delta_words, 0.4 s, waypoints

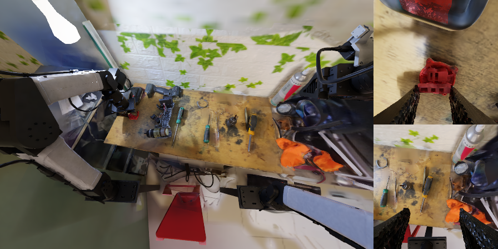R 352 265 227, 2 90 44, 100 1 -7, 71. L -313 533 334, -1 100 4, 98 0 18, 43. Camera 561, -3 89 45, 100 3 0

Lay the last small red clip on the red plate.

R right 0 tipaway 0 close 1 L left 1 down 6 near 2 tipnear 1 close 43
